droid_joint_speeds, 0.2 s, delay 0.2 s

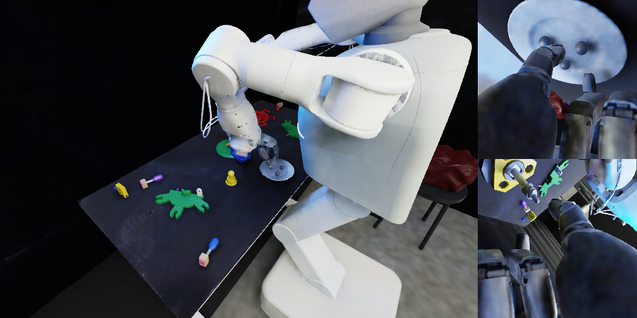R joints 112 -38 -29 78 -56 14 16, 521 -56 273, -25 53 -81, -94 -34 6, 42, tips -51 -68 202, -48 -121 203, -26 -75 100, -5 -78 93, 13 -85 83. L joints 108 -17 -63 98 -95 -28 16, 277 19 41, -24 -9 -97, 32 -95 1, 36, tips -45 74 197, -45 119 198, -25 77 99, -4 79 94, 15 84 84. Camera -80 660 622, 51 -60 -62, -77 -64 0

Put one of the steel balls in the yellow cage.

[0.00, 0.00, 0.00, 0.00, 0.00, 0.00, 0.00, 0.54, 0.000, 0.000, 0.000, 0.000, 0.000, 0.000, 0.000, 0.000, 0.000, 0.000, 0.000, 0.000, 0.000, 0.000, 0.000, -0.08, 0.00, 0.00, -0.11, 0.01, -0.04, 0.12, 0.63, 0.000, 0.000, 0.000, 0.000, 0.000, 0.000, 0.000, 0.000, 0.000, 0.000, 0.000, 0.000, 0.000, 0.000, 0.000]
